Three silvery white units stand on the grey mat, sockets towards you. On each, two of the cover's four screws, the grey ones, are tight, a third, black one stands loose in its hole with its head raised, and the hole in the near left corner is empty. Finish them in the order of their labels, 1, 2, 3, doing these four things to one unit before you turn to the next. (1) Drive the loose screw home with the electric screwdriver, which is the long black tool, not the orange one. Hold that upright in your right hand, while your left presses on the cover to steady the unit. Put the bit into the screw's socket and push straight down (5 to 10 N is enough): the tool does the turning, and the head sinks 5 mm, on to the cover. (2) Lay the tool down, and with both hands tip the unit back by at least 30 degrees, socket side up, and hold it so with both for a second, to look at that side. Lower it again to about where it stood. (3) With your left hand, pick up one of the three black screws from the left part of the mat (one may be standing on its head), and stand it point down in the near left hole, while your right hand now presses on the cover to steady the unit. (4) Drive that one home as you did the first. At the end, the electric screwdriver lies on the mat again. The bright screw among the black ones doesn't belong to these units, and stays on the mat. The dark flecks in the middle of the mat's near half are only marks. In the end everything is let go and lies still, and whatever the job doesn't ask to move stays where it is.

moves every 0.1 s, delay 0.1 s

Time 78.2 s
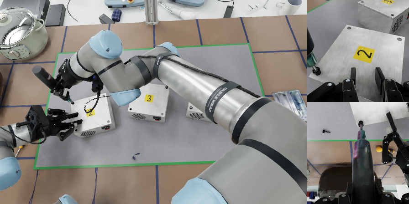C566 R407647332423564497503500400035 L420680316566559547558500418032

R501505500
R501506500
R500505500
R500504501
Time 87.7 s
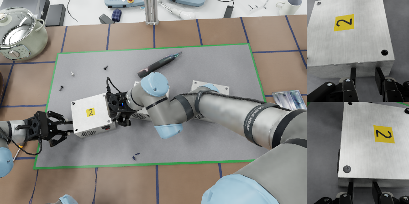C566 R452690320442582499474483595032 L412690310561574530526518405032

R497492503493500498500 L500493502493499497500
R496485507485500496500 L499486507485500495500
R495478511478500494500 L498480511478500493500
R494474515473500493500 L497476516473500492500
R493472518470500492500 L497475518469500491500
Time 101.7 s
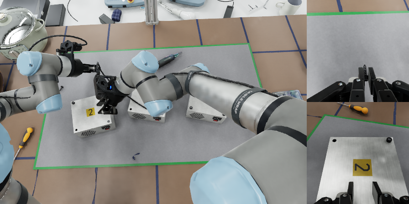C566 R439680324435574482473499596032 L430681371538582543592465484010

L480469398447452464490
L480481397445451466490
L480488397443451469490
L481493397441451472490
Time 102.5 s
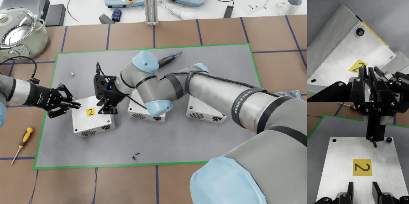C566 R439680324435574482473499596032 L420672319563577505532468589010

L488502440461474491490
L492509459473482494490
L495515474483489496490
L497513485490494498490
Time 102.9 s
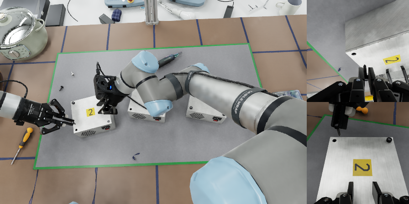C566 R439680324435574482473499596032 L417673307568573496513494599010

L498511492495497498490
L499506496497498499490
L499503499
L499502500
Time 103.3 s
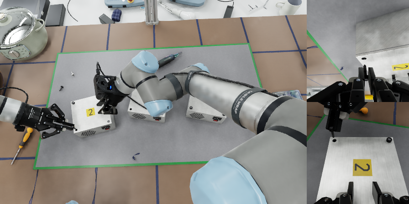C566 R439680324435574482473499596032 L417676304570571494509500600010

hold
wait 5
L500500499501500502490
L500501499502500503490
L501504498502500504491
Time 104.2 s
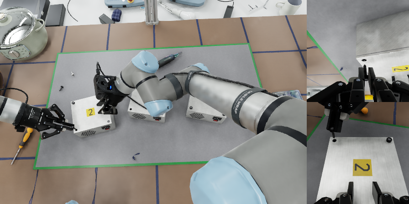C566 R439680324435574482473499596032 L417676304570571494508500600010

L501506498503500505491
L501508498502500504491
L501509499501500503490
L500510499
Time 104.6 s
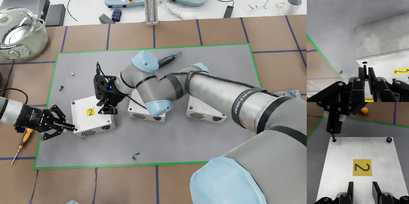C566 R439680324435574482473499596032 L417678304567574496508498600010

L500510500
L500508500
L501506500
L500504499
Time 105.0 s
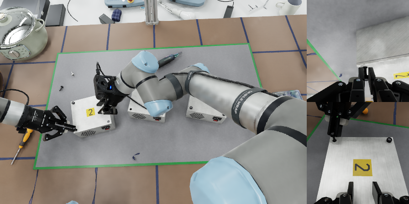C566 R439680324435574482473499596032 L417680304566575496508498600010

L500502499
hold
hold
hold
L500500500500501500522
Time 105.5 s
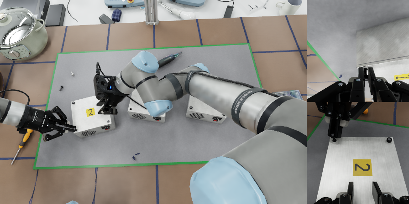C566 R439680324435574482473499596032 L417680304566575496508498600010

L500500500500501500522
L500500500500501500522
L500499500500500500522
L500499501500500500510
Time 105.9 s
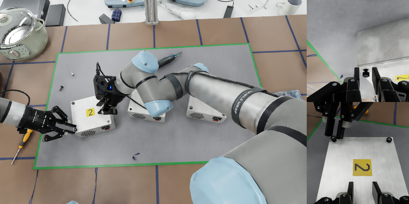C566 R439680324435574482473499596032 L417681303566575495509499600032

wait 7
L498497500
L496494500
R501500500 L491486501
R501499500 L486479501
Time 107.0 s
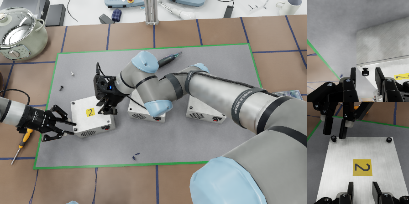C566 R439680324435574482473499596032 L417680304566575495509499600032

R500491500 L484477501
R500484500 L485478501
R500484501 L488483500
R499485502 L492489500
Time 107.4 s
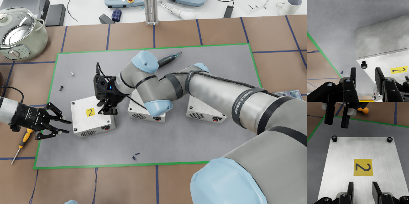C566 R439680324435574482473500596032 L413675304567575495509499600032

R499489502 L495494500
R499492501 L497497500
R500494501 L498499500
R500495501
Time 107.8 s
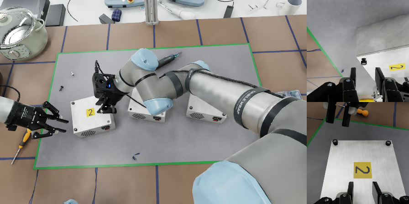C566 R439677324435574482473500596032 L412673304567575495509499600032

R500497501
hold
hold
hold
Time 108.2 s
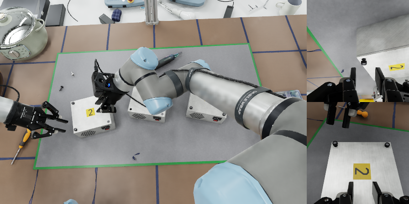C566 R438676324435574482473500596032 L412673304566575495509499600032

hold
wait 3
R501495501499502499531 L501493500504505499500
R502488502499504498531 L501486501507510498500
R506474506495512492531 L502472503516523497500
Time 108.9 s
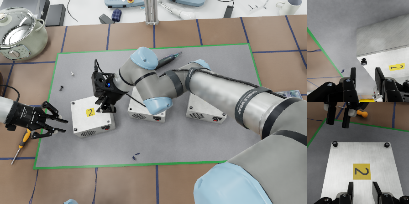C566 R439676324435574483474500597032 L412672304567575495511497599032

R510461511492520487531 L503460506523534495500
R517449518487533480524 L505452509532547492500
R524441525484543474510 L506448512538556490500
R533446534483552471500 L507453515542561487500
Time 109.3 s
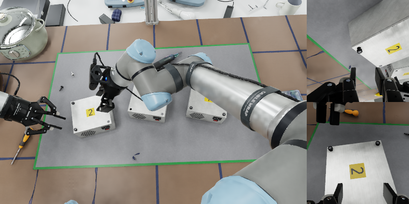C566 R441668327440579487489508599063 L412664305567573491534480592032

R541453541484558469500 L508460517544565486500
R548467548486563470500 L509472520545566483500
R553478554489566471500 L510482521546567482500
R556487558493568473500 L511490523546566479500
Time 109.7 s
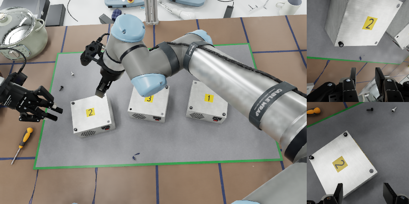C566 R450658337459591499538518591063 L414654309568571481569447550032

R558492560496569474500 L511495524546566477500
R559497561501570476500 L511498525546565475500
R560499562505571478500 L511499525546565473500
R559505562510571480500 L511500525546564471500
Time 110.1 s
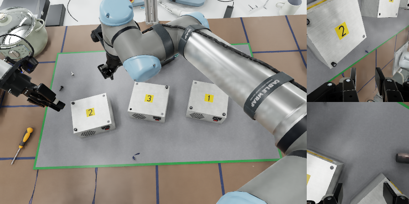C566 R465655353488598513588505547063 L416652316567568469564427477032

R559511561514571482500 L511500525545564469500
R558524560519570484500 L511504524544563467500
R557535559523569486500 L511507524544563466500
R555550558528567488500 L510518522543562464500
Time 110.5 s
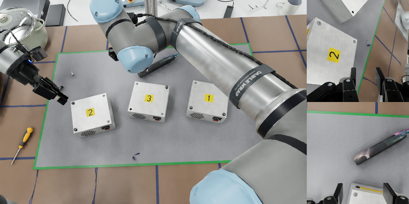C566 R480659368514596524599488489063 L419652322564565459518435426032

R553562557532566489500 L509527521542561462500
R549567552533561490500 L508541518540558462500
R546569548532557491500 L507552515537555462500
R537565539527546492500 L505556511531547467500
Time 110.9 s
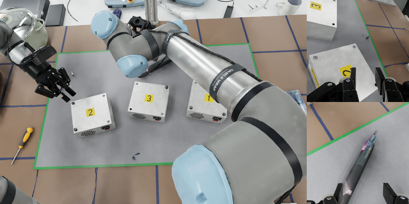C566 R493673382539586533577489437063 L421659327561561449461468414032

R529561531522537494500 L504557509526539471500
R520551520515524496500 L503550506518527480500
R513543512509515497500 L502543503511517487500
R507530506505508499500 L502530502506510493500
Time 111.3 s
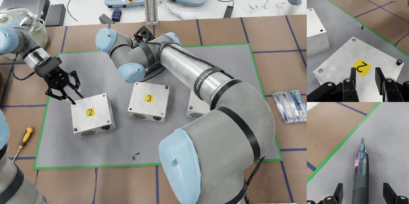C566 R498686388552578534557498418063 L422671329558559444434494425032

R503519503503504499500 L501520500503505496500
R502511502 L501512499501502498500
R501505501 L501507499
R500503500 L501504499
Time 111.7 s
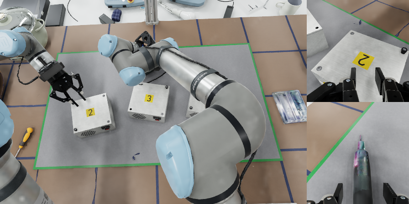C566 R500691389554577534553501415063 L422676329557559443429500429032

L501503499
hold
hold
hold
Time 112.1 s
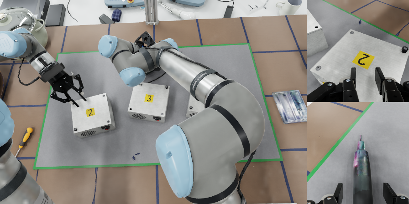C566 R500692389555577534552501415063 L422677329557559443429501429032

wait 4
R501505501 L500502500
R502510501499500500500 L500504500
R502516501 L500507500
R503521501 L500509500
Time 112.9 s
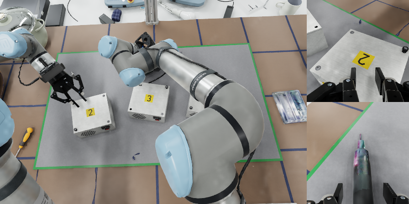C566 R500693389555577534552500415063 L422678329557559443429501429032

R503522501 L500509500
R502522501 L500509500
R502518500 L500507500
R502513500 L500504500
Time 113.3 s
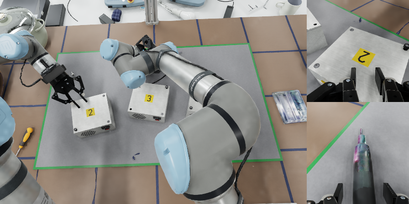C566 R500697390554577534552500415063 L422679329557559443429501429032

R502508500 L500503500
R502504500
R502503500
R501502500
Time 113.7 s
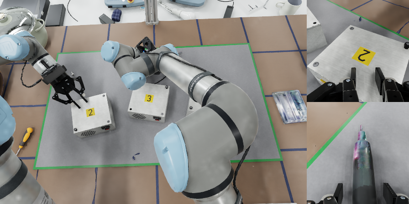C566 R500699390554577534552500415063 L422680329557559443429500429032

hold
hold
hold
hold
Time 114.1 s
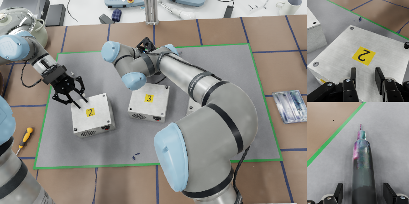C566 R500700390555577534552500415063 L422680329557559443429500429032

hold
R500499500500500500460
R500499500500500500460
R500498500500500500460
R500497500
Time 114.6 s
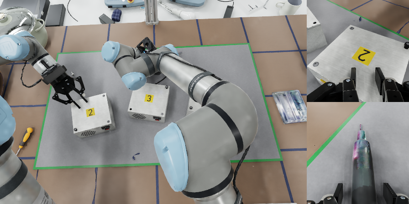C566 R500700390555577533552500415056 L422680329557559443429500429032

R499485499500500501460
R498473498500500502460
R489451489499501506465
R480433480497502511465
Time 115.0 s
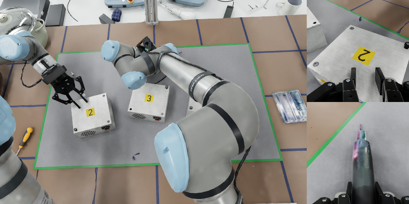C566 R500697389554578533552500415035 L422680329557559443429500429032

R471418470496504515465
R463408462495505519490
R458402457494506521490
R455398454494506523490
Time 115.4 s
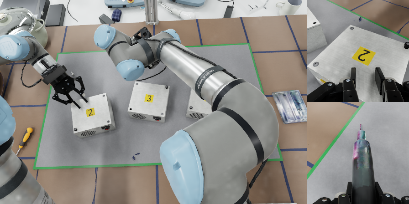C566 R494681383546584529550502413035 L422680329557559443429500429032

R451399450493507525490
R448401446493507527490
R441410440492508530490
R436418434491509533490
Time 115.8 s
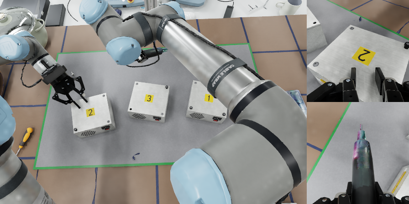C566 R483658372530593521544507410035 L422680329557559443429500429032

R429435427490510536490
R423448421489510539490
R419465416488511541490
R416478414487511543490
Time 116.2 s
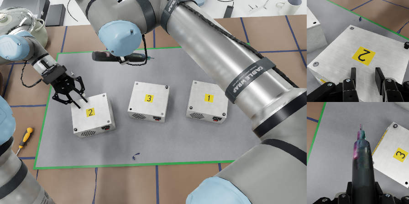C566 R464641352499599511532511406035 L422680329557559443429500429032

R414485413487511544490
R414490412487511544490
R414492412487511544490
R415492411487511544490
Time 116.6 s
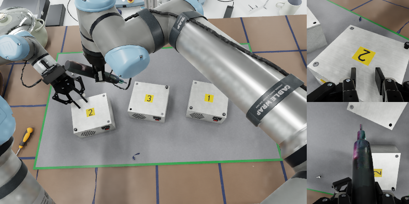C566 R443638332463593502519509402035 L422680329557559443429500429032

R421493417488511541490
R427493422488510539490
R440497434490508532490
R451501445492506527490
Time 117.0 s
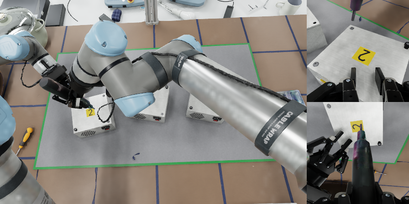C566 R426638315437578499508505400035 L422680329557559443429500429032

R467508461495504518490
R479516475497502512490
R488515485498501507490
R494511492499500504490
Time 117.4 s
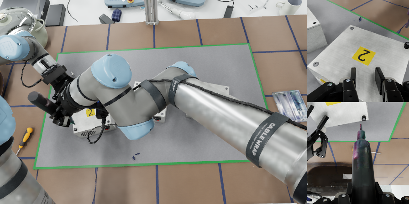C566 R417640304424565498503500400035 L422680329557559443429500429032

R497506496
R498503497
R499501498
hold
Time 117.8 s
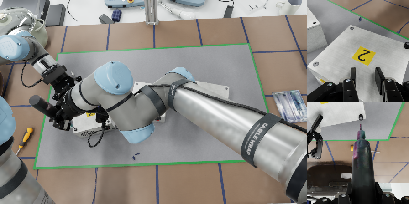C566 R416641303423564497503500400035 L422680329557559443429500429032

hold
hold
hold
hold
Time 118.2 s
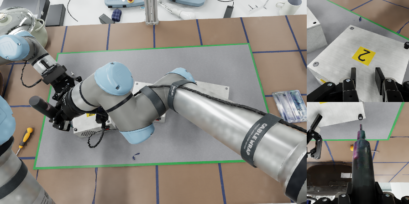C566 R416641303423564497504500400035 L422680329557559443429500429032

hold
R499504501
R498509501
R498512501
R498514500
R499514500
R499513500
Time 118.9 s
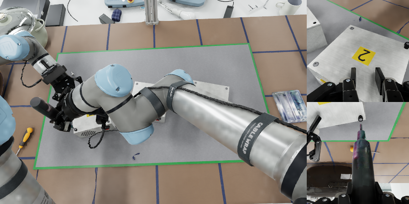C566 R415644303423563497504500400035 L422680329557559443429500429032

R500510500
R500507500
R500504500
R500502500
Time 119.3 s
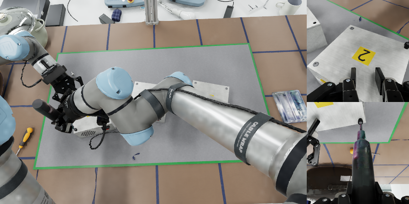C566 R415646303423563497504500400035 L422680329557559443429500429032

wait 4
R500501501
R500502501
R500503501
R500503501
R500503501
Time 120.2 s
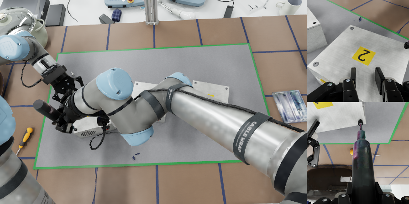C566 R415647303423564497504500400035 L422680329557559443429500429032

R500503500
R500503500
R500504500
R500504500
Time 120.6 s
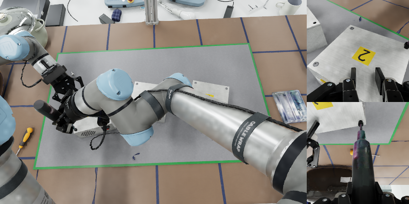C566 R415648303423564497504500400035 L422680329557559443429500429032

R500504500
R500505500
R500505500
R500504500
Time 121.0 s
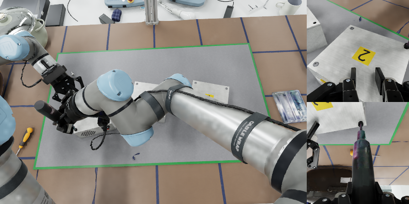C566 R415649303423564497504500400035 L422680329557559443429500429032

R500503500
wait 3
R502492500 L501495500
R503483501 L501490500
R517477508 L507482501
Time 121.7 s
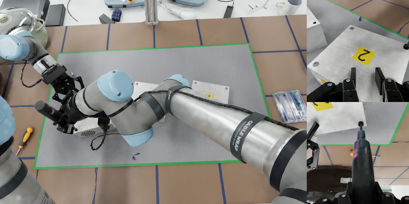C566 R415649303423564497504500400035 L422680329557559443429500429032

R530470515 L513474502500499500500
R553467528 L526468505500497500500
R572470536 L538465506500495500500
R589474544 L552465508500493500500
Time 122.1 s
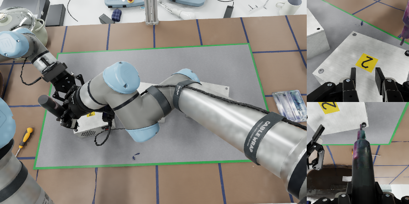C566 R422644306423564497504500400035 L425676329558558443430500429032

R599478549 L564466510501491500500
R605483552 L573473511501490500500
R608487553 L579479512501490500500
R610490553 L582489512500489500500
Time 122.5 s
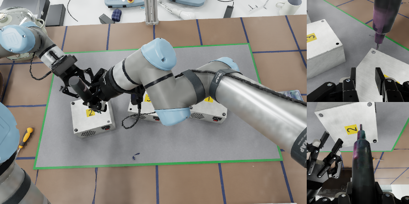C566 R447639320423564497504500400035 L442668332562559448436500423032

R611492553500501500490 L583495512500489500500
R611494553 L580503512500489500500
R611495553 L576508511500490500500
R605495550 L567512510500491500500
